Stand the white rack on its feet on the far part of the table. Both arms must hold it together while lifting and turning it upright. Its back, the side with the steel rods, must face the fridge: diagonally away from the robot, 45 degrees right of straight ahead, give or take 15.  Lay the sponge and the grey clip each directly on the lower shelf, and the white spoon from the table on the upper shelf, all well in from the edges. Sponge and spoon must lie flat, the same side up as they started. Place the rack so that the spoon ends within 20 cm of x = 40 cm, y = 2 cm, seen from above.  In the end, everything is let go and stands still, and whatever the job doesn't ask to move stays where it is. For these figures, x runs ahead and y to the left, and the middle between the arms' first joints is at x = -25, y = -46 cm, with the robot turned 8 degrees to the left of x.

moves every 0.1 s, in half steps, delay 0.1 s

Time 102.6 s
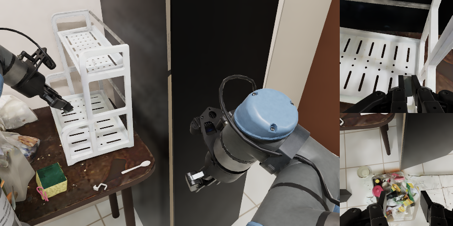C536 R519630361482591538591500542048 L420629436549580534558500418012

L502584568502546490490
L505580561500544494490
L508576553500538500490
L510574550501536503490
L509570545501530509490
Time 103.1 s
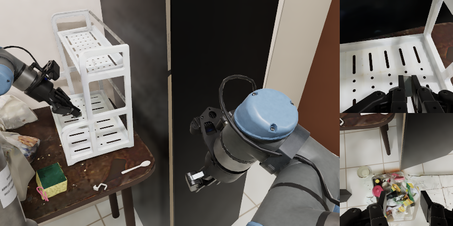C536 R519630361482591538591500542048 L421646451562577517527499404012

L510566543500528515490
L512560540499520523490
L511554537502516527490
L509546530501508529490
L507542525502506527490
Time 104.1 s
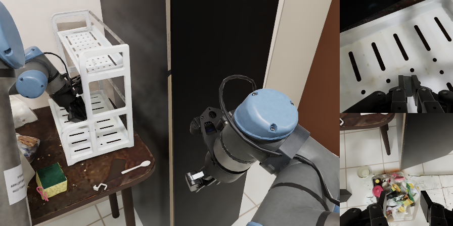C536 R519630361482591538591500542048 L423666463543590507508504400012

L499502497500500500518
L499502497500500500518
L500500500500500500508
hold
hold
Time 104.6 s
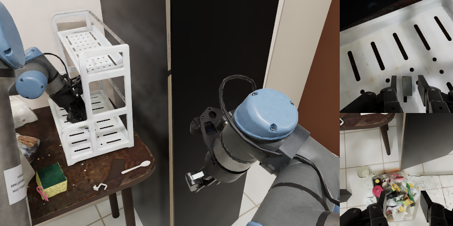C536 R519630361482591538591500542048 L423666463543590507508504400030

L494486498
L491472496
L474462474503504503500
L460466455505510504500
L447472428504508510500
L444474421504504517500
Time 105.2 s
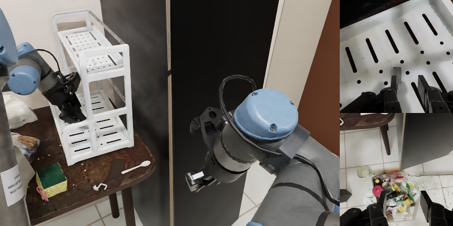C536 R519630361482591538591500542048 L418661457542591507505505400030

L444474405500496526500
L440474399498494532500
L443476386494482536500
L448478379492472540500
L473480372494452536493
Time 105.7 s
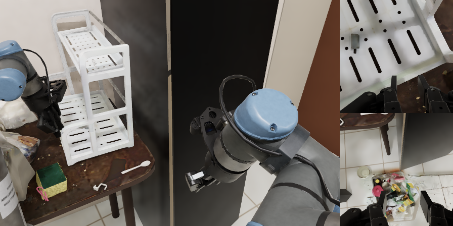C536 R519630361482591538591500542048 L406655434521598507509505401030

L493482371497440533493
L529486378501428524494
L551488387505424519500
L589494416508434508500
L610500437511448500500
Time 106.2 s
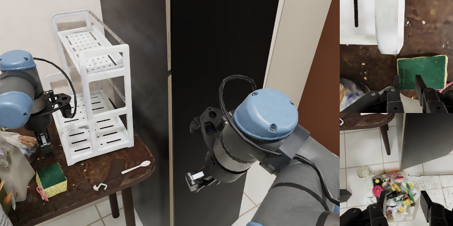C536 R519630361482591538591500542048 L409652407496600509555510417023

L629510476509474493500
L633516492506490490500
L639522519501508487500
L641524530498516484500
L635524539498524484500
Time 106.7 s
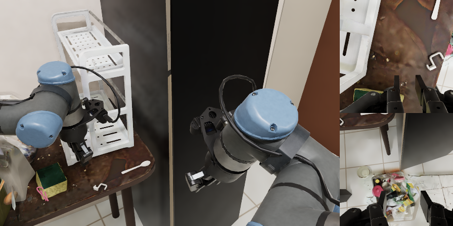C536 R519630361482591538591500542048 L438655403500599513567509426023

L625524539498526484500
L602520536498524488500
L587518532498520490500
L560512523499514493500
L545508517499510493500
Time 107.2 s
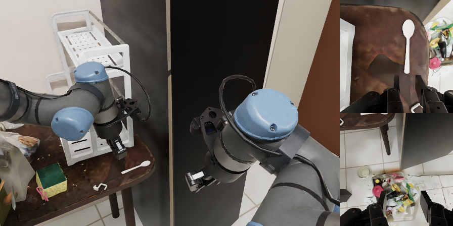C536 R519630361482591538591500542048 L462660411512599510554501416023

L520504508500506496500
L509502504
hold
hold
hold
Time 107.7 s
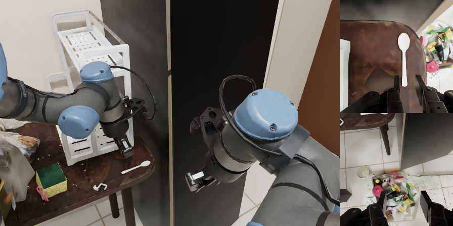C536 R519630361482591538591500542048 L466660413515598509550500414023

L504518502
L506534502
L509554504499498502500
L509560504
L509556504
L507546503
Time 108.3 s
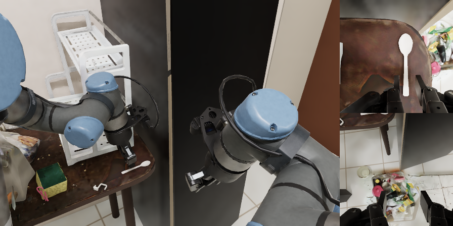C536 R519630361482591538591500542048 L467669414515599509551500414023

L504524502
L502512501
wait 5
L500502500
L502502501
L500504500
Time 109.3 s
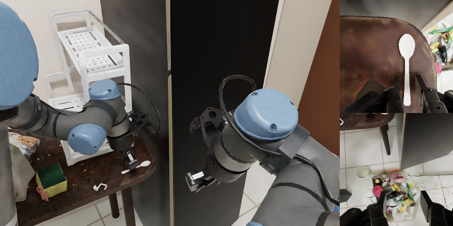C536 R519630361482591538591500542048 L468674414514599509551500414023

hold
L499502502
hold
L500504500
hold
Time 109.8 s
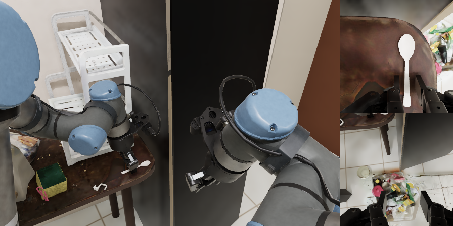C536 R519630361482591538591500542048 L468674414514599509551500414023

L500504500
hold
L498504499
hold
L500500500
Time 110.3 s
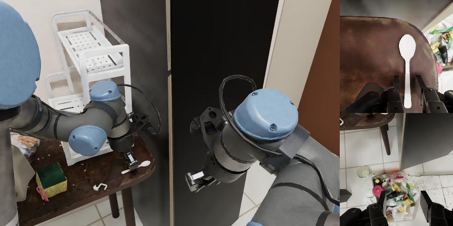C536 R519630361482591538591500542048 L468675414515599509551500414023

hold
L500498500
hold
hold
hold
hold
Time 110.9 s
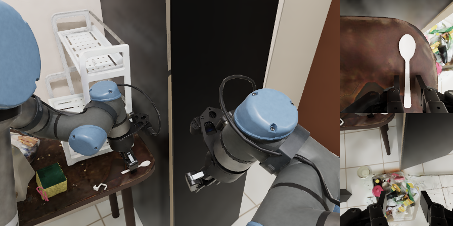C536 R519630361482591538591500542048 L468675414514599509551500414023

hold
hold
L500498500500500500488
L500500500500500500488
L500500500500500500489
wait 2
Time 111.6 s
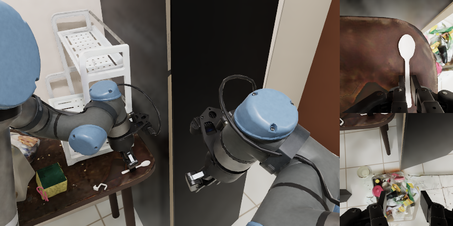C536 R519630361482591538591500542048 L468674414514599509551500414011

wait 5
L500500500500500500489
L500500500500500500489
L500500500500500500490
hold
hold
hold
L500482500
L498466499
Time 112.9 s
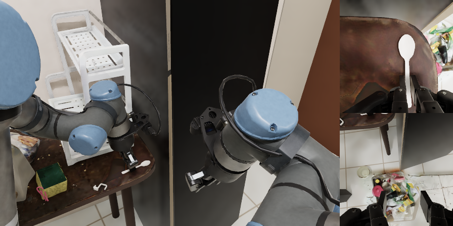C536 R519630361482591538591500542048 L468674414514599509551500414009

L485444494500498504491
L472436490501494509490
L456426486500492515490
L450422486502490516490
L442414483501490518490
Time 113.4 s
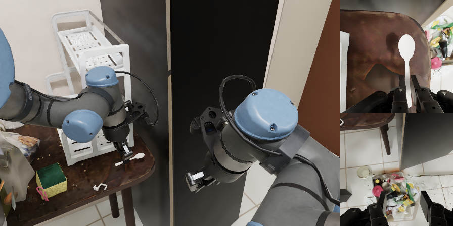C536 R519630361482591538591500542048 L463662412508599509554503416009

L437410480502486520490
L427398478501484524490
L420390480503482525491
L413376481503478525491
L406368482505474526490
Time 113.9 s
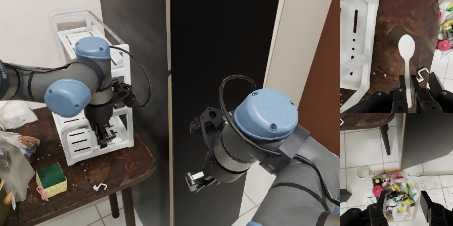C536 R519630361482591538591500542048 L447640407490599510562514423009

L406368491507466525490
L409372499511464522490
L420384515513456516490
L427388524514452512491
L439394548520444504490
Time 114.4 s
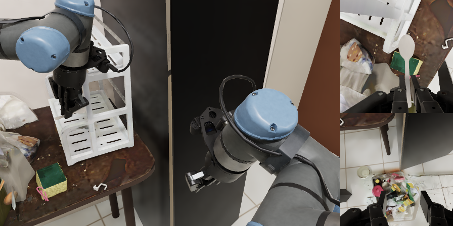C536 R519630361482591538591500542048 L428612407470595510577530444009

L445396564523440497490
L462406591525442487491
L474414604526444480491
L495434617523454475491
L506448617520460474491
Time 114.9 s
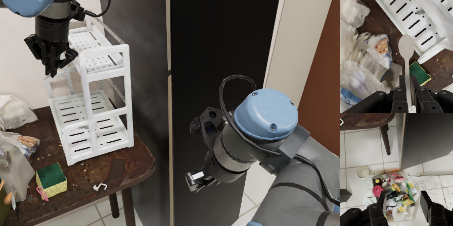C536 R519630361482591538591500542048 L418590425472595514595530488009

L525472618515472474490
L531484619513476473491
L538502611510484476491
L535508603507486477491
L535520588503492482491
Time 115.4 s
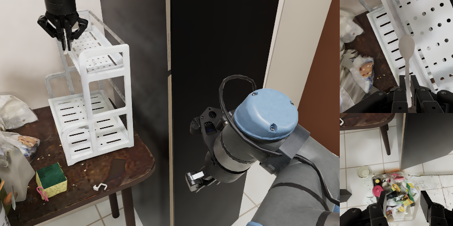C536 R519630361482591538591500542048 L423585449486597521599512510009

L532522580502494484491
L528530568500498489491
L524532562499498491491
L521538550499500493491
L517540542498500495491
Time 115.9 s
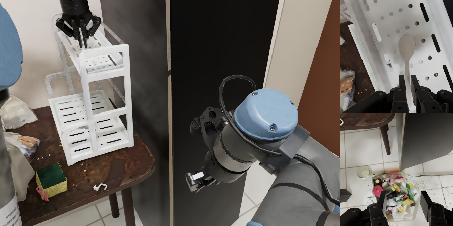C536 R519630361482591538591500542048 L431591467497598522599500514009

L511540522
L505536509
L501522498
L501510498
L500500500501500498514
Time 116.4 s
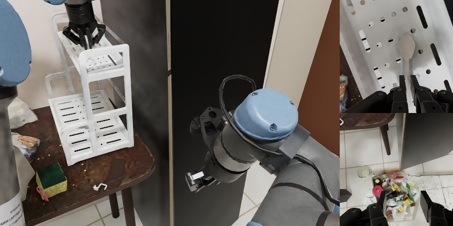C536 R519630361482591538591500542048 L432598471498598521599499514009

L500498500501500498514
L500498500500500500514
L498496499500500500505
hold
hold
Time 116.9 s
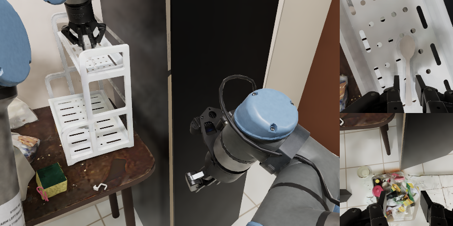C536 R519630361482591538591500542048 L433598471499598521599498514023

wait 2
L499486497
L500472496
L488460482504494502500
L477458473507486503500
L469468461513474501500
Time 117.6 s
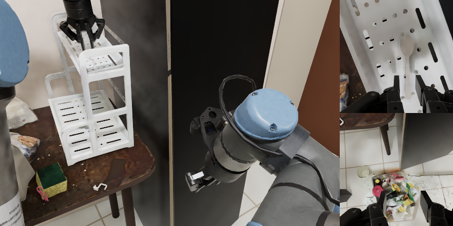C536 R519630361482591538591500542048 L431594470498598522599498516023

L469478459514468497500
L469490455516460494500
L470492453518458492500
L469500448521452487500
L469502444524450484500
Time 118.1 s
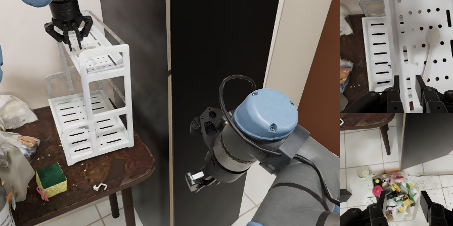C536 R519630361482591538591500542048 L425590461494595531592493538023

L466510436526444480540
L464516429528440479540
L461532417530438475540
L460544408530438475540
L468566400522452483537
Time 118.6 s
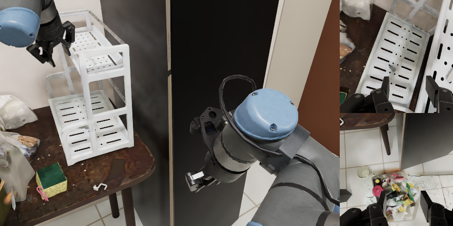C536 R519630361482591538591500542048 L417594444490587548561467572057

L477580399513466490524
L489598400500490504512
L497604403495504513500
L507618405487524525500
L512624408483532530500
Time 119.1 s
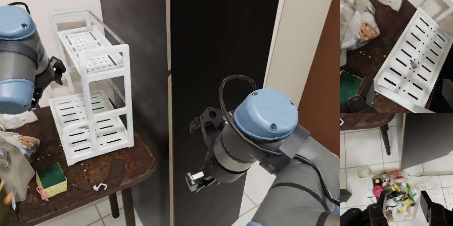C536 R519630361482591538591500542048 L413614422483584551549463579087

L514630413477538534500
L512628418475538535500
L506622429475534533500
L503612436476532531500
L500594448480524528500
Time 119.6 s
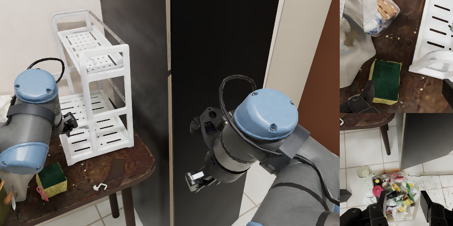C536 R519630361482591538591500542048 L415641403473587542575491565087

L499580456481520525500
L499556471489514517500
L498542480491510511500
L500522489496506505500
L500510494
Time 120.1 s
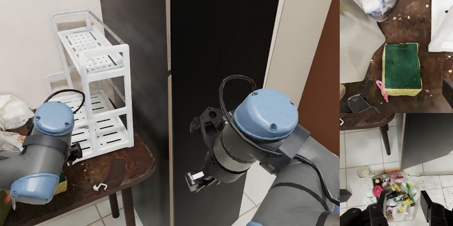C536 R519630361482591538591500542048 L414656395465586537583510555087

hold
hold
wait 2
L495514507
L490526513
L480548522
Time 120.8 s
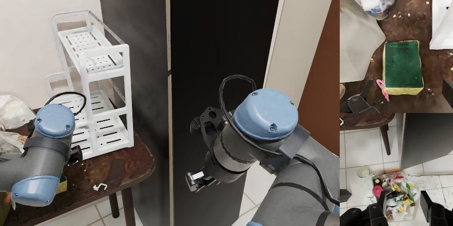C536 R519630361482591538591500542048 L414657395465586537583510554087

L476560527499498502500
L474564526
L477556523
L482542518
L487536516
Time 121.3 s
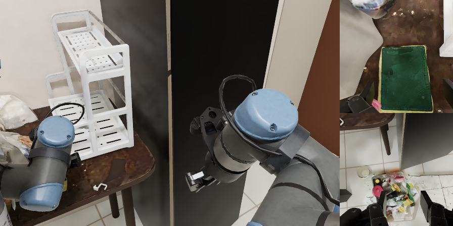C536 R519630361482591538591500542048 L409669401464586536583511555087

L494520510
L498510506
L499500502500500500460
L500500500500500500460
L500500500500500500460
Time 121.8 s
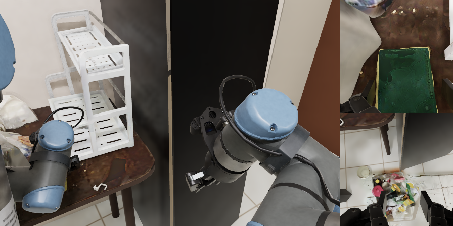C536 R519630361482591538591500542048 L408673402464586536583511555078

L500500500500500500460
L500500500500500500460
L500500500500500500460
L513494505500500500460
L524488510
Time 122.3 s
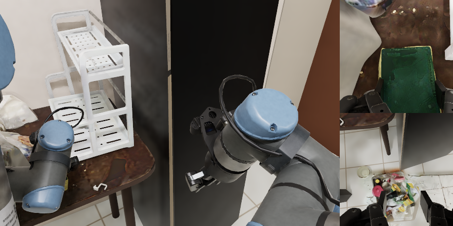C536 R519630361482591538591500542048 L408673402464586536583511555062

L523468507500496500490
L511452500498494499490
L502438484495480496490
L503434471492470494490
L507422468491468496490
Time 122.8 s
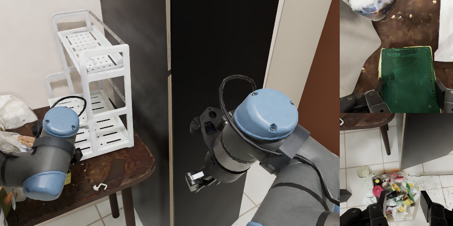C536 R519630361482591538591500542048 L411664402463588531579512560062

L508410475491478501490
L502396496493498506490
L493386512492514510490
L479396535489540515490
L470410546488554519490
